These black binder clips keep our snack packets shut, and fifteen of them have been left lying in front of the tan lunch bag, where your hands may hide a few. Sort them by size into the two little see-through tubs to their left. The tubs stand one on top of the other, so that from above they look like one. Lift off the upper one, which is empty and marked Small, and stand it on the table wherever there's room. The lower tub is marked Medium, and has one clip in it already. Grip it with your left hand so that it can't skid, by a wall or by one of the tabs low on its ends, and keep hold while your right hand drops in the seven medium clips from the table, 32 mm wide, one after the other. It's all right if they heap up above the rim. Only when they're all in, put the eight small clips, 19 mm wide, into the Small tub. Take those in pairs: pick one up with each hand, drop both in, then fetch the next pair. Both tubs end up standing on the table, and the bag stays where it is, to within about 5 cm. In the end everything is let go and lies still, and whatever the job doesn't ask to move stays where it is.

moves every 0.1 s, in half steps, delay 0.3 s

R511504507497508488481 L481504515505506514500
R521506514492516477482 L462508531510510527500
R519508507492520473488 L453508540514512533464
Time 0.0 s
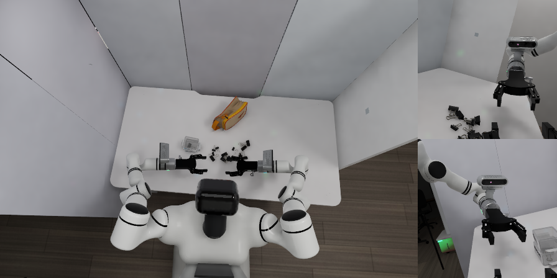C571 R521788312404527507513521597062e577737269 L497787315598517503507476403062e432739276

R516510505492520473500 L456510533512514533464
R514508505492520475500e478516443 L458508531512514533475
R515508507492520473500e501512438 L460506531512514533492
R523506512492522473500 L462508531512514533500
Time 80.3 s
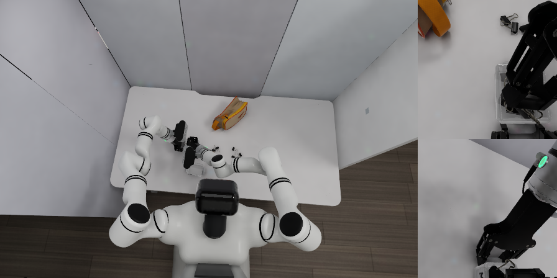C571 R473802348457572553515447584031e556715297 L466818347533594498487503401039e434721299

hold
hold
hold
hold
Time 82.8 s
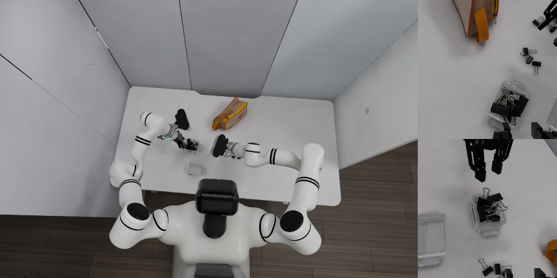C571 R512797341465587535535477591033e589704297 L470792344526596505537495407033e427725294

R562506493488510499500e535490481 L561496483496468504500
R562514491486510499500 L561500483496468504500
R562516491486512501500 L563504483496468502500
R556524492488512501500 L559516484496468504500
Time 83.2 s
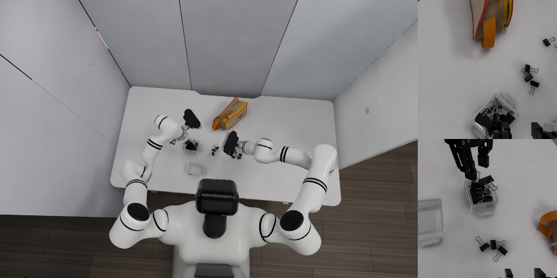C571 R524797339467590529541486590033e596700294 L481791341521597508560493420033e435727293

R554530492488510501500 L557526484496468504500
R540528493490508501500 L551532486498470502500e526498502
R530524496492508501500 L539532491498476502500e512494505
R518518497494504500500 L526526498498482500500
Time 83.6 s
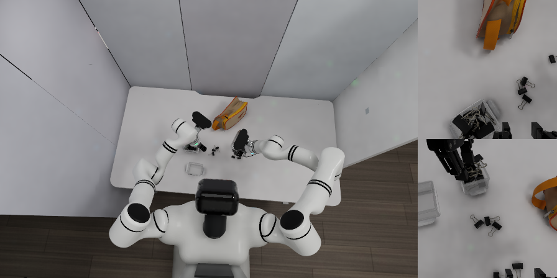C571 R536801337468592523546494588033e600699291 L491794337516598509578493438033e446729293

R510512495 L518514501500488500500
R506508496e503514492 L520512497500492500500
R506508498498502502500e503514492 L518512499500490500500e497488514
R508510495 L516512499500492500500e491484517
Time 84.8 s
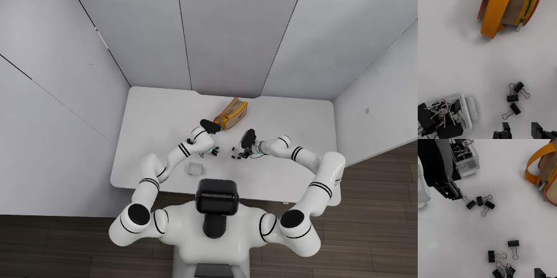C571 R544808336469593519551500586033e602702288 L502805333510599508592494462033e451726295

L504496502
L504496502
L504496502
L502498502
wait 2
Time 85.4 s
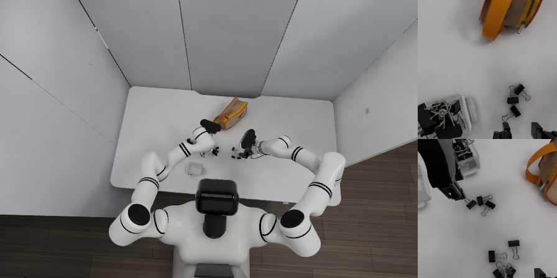C571 R544808336469593519551500586033e601703288 L502805334510599509593494463033e451725297

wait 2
R477510514 L509518517
R454520527 L516538533
R444524526 L518542529
R451526520 L519538517
R467526512 L515532507e523482508
R475522508 L512526503e519484509
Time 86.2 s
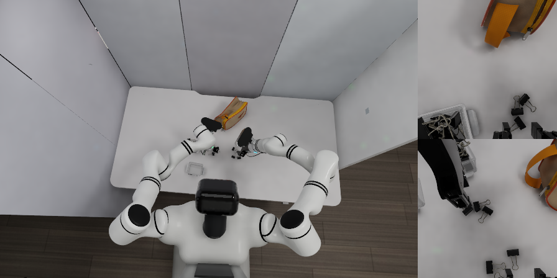C571 R539811340470593519552499585033e597705291 L503810339510599510593494463033e454724298

R482518505 L506518506
R486514505 L502516504
R488510503 L506514496
R492506503 L506512498
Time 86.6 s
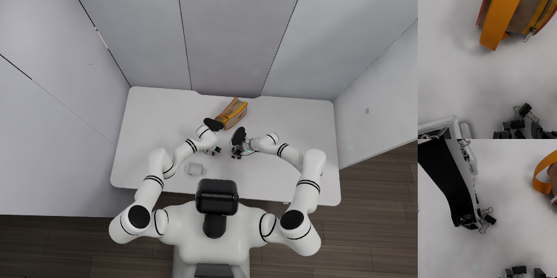C571 R534817342470593519551500586033e590710293 L506816341510599510593494463033e459721299

R494504502500500500484 L504508498498500500484
R494502504500500500484 L504506496498500500484e505490508
R494502502500500500472 L504504496500500500472e498492506
R496500502500500500480 L500500502500500498480
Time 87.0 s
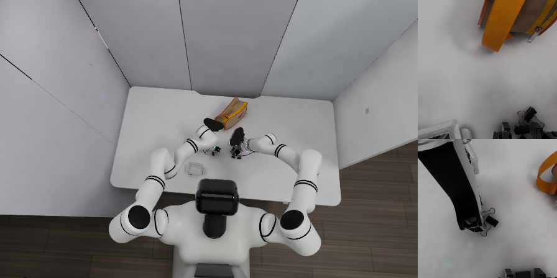C571 R533819342469593519551500586030e588712293 L506819341510599510593494463030e460721298

R498498500500500500482 L498500502500500500482
R498498500500500500482 L498502500500500500482
R500498500500500500482 L500502498500500500482
R496472498 L495474492
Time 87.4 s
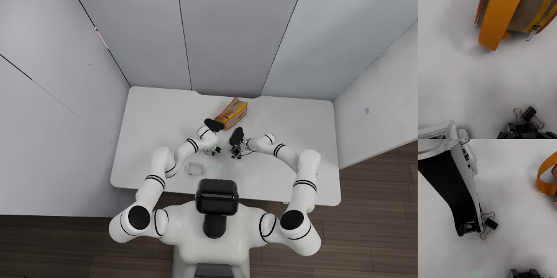C571 R532819343469593519552500586018e587712293 L506819341510599509592494462019e461720299

R488446495 L489448487
R465432485 L460436471
R446432472e505468514 L436436453
R461458483e498488506 L447466468
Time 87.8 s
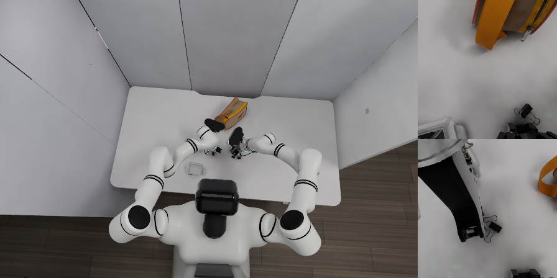C571 R531816341469593518552501585018e588710294 L507815339511599509592493462019e457720300

R492488499 L470494496
R506502502 L492502503
hold
hold
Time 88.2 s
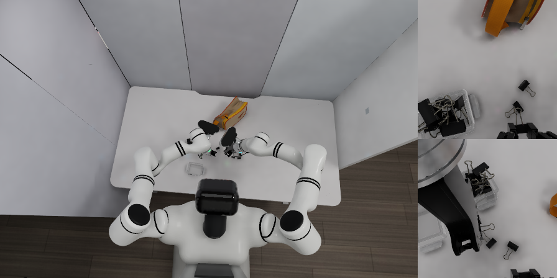C571 R522806338469593519552500586018e589705296 L500806333511599509592493463019e445722300

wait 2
L476500480502510494490
L457498457503518488490
L449502462501512490490
L451502463503516488490
L453498455507524483490
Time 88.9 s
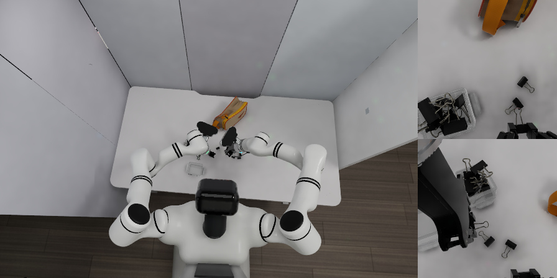C571 R523806338469593519552500586018e589705296 L498805330514598510590491457019e439723298

L457502463503514488490
L453504465503512490490
L455500457505520486490
L459504463501514490490
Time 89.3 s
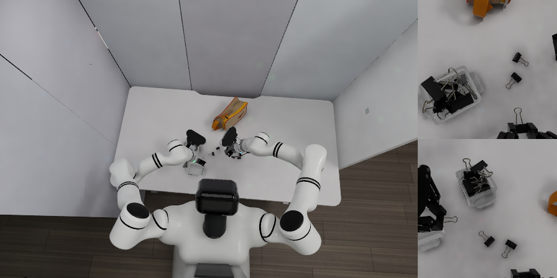C571 R523806338469593519552500586018e589705296 L489805322525596510582485444019e421726289

L468508478500506494490
L480510479501510492490
R475498486500506502490 L485510485502506496514e484504469
R448498472500510506490 L494506494500498498509e497508482
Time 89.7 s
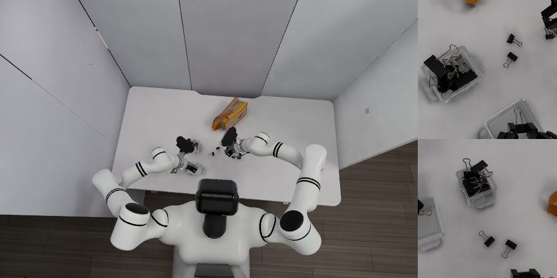C571 R523806338469593519552500586018e589705296 L481806315533594509573480435019e409725279

R442500468500508506490 L504502500500498498507
R444502468500512506490 L504500500
R439502466500514506490
R435500465501512508490
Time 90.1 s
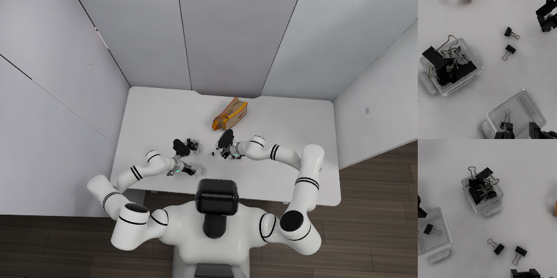C571 R517805335468593520556501583018e587707296 L479808313536593509571479433027e406725275

R435500465501514508490e470554478 L492490501
R435502463501516508490e464558473 L482480501
R435504459499516508490 L472476502
R435502461499514508490 L462482501
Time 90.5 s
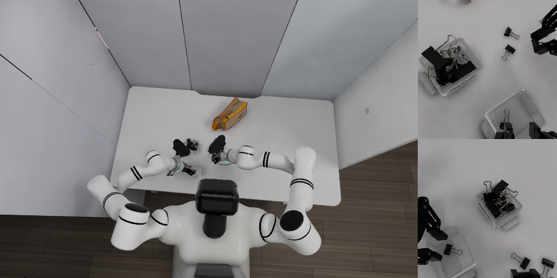C571 R505805329466591524565504576018e582713295 L479807313536593509571479433027e406725275

R435500465501514508490 L454486501
R441500466500514506490 L456488501
R458500475500508504490 L470490502
R468506480500506504490 L472492502
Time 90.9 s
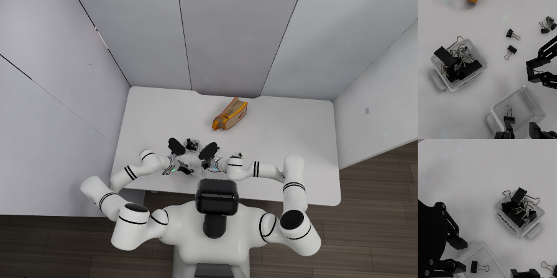C571 R493805322465589529573507568018e575722290 L474803313537593509571478432027e402722273

R475510486500506504490 L470492502
R475510484498504502490e478502502 L468492502
R479508488498504502490e481494509 L472494502
R483502493 L480496501e495500488
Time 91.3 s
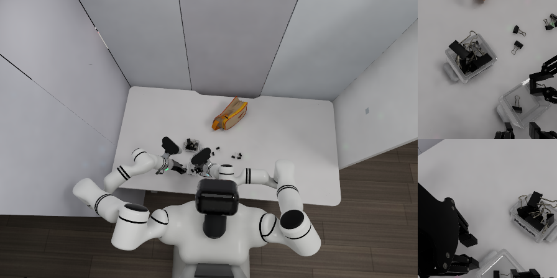C571 R485806318464588532577509563018e568727288 L467801313536593509570479432027e398718271

R492502497500502502514 L484498501e497502490
R496502500500502502509 L488500497
R500502500500500500507e495484518 L488498497
R500502500e496478522 L484496501
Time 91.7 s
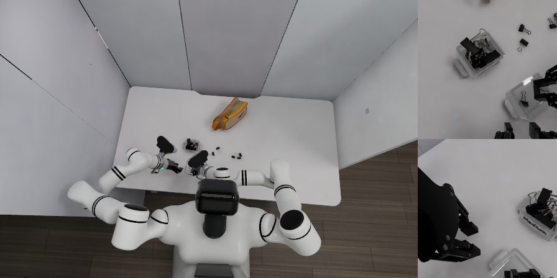C571 R482807315464588532578510561019e565727288 L463800314536593509571479432027e396716269

R500500506 L486496501
L486498501
L492500501
L496500500
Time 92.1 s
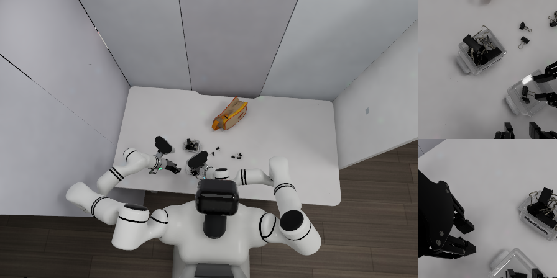C571 R481808315464588532578510561027e564725290 L461800314536593509571479432027e395716268

L498498500
hold
hold
R529490506498504498505 L519496511500508504500
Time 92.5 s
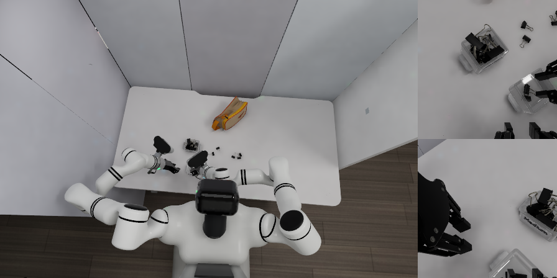C571 R481808315464588532578511561027e564725290 L459800314536593509571479433027e394715268

R555482512498506496505 L538494521502516506500
R561484518498506494500 L542492525504516506500
R565492517498506494500 L538494519502514506504
R569496517496506494500 L536496519503516508505
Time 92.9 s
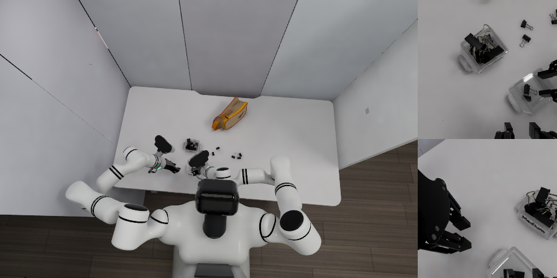C571 R484806316464588531579511560029e567723291 L461799315535593507569480431027e395715270

R580500520495506492500 L540496523503518508500
R555500516498504494500 L529498514502512506500
R553500514498506496500e535496491 L529498514502512506500
R561498512496506496500e541494487 L529500514503516508500
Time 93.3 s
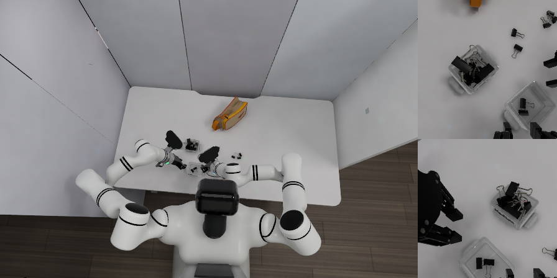C571 R497805318469590530581509557031e575720292 L468798319531595506562484423031e401716280

R579500516495508492500 L538496521503518508500
R555500512498506494500 L525498512502512506500
R553500512498506494500 L527500512502512504500
R561500512496506494500 L529504514503516508500
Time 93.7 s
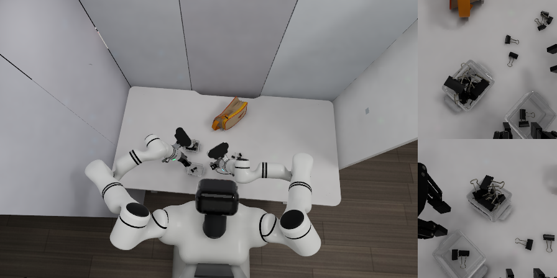C571 R509804321473592529584508554031e583717291 L474798322527596505555488418031e408716288

R576498519495508492500 L537502517503518508500
R551498512496506496500e529494486 L529500510502514506500
R551498512496504496500e529496482 L527504510500512506500
R565502509496506494500 L529510516501514508500e548506521
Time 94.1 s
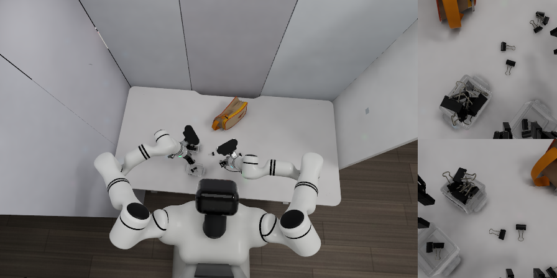C571 R521804324478594528586505551031e590714290 L479798325523597504548492413031e415715295

R579500516495508492500 L537508517503518508500e556506522
R553500510498506496500 L529506508502512504500
R551498512498506496500 L527510510502512504500
R555500510496504496500 L527516514503514508500
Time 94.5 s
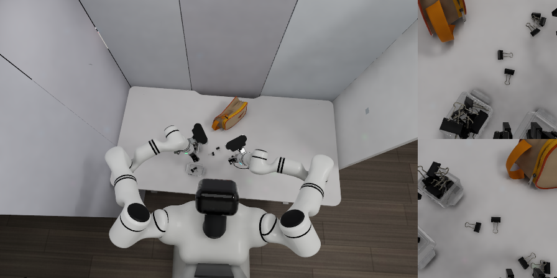C571 R533804326482595525588503548031e596711288 L485799329519598503540495408031e423715299

R563498515498506494500 L535514513502514506500
R551498510498506496500e519494485 L531512510502512504500
R531500508e511502487 L517508507500506502500
R526502502 L514506505500506502500
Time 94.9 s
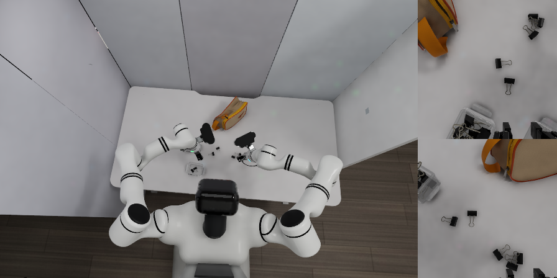C571 R544804329486596524589502545031e601707286 L490802331515599503532498405031e431715302

R524500502498502498500 L512508505502506502500
R525500506 L516506505502506502500
R518500505 L510506505
R514500503 L510504503500504502500
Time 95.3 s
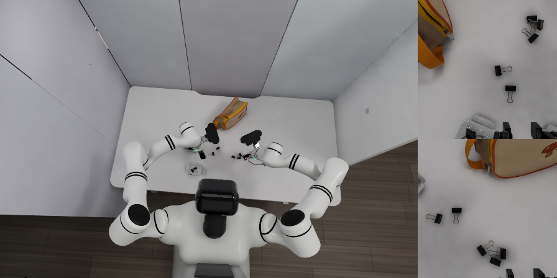C571 R550804330488597523590501544031e604706284 L493804333514599503527499404031e437715304

R514500501498502498500 L508506501
R514500501 L508504501500504502500
R512498503 L508504501
R512498505 L508504501
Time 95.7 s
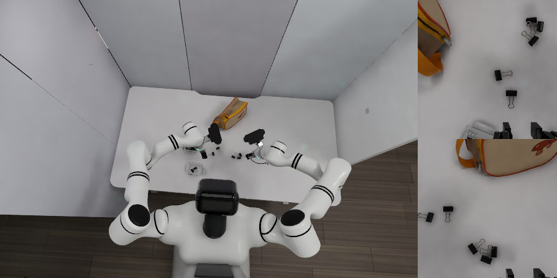C571 R554804331489597522590500543031e605705284 L495805334512599503525500403031e440715304

R508500503 L506504502
L504502500
hold
hold
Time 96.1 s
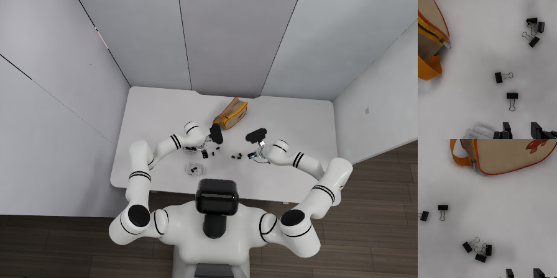C571 R556804331490597522591500542031e605704284 L496806334512599503524500403031e442715305

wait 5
L524516504500502500500
L547532511
L553538506
L542536503
L526532500
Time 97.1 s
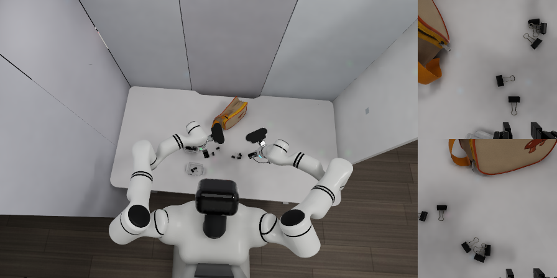C571 R556804331490597522591500542031e606704284 L498808335511599503523500403031e445715304

L518528499
L512522497
L508518499
L506514500
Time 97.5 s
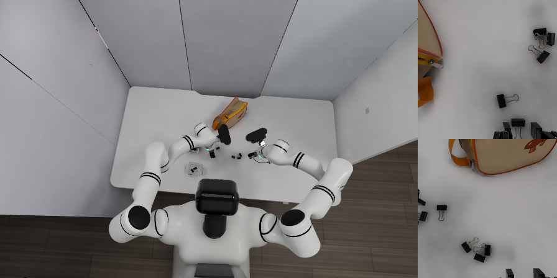C571 R556804331490597522591500542031e606704284 L505815336511599503522500403031e456716303

L504510500
L504504498500500500468
L502502500500500500468
L500500500500500500480
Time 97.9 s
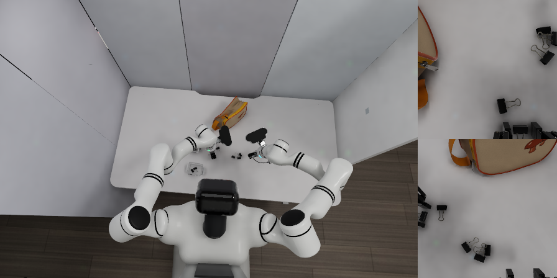C571 R556804331490597522591500542031e606704284 L506819336512599503522500403031e459717302

L498500500500500500483
L498500500500500500483
L496500502500500500483
R490500501
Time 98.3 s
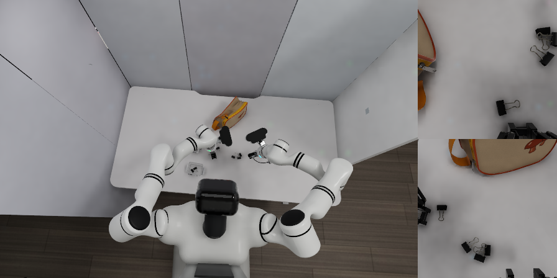C571 R556804331490597522591500542031e606704284 L507819336512599503522500402018e460717301

R480500501
R466502501 L494472500
R462504501 L492442499e458470527
R466504501 L470434502e440466530
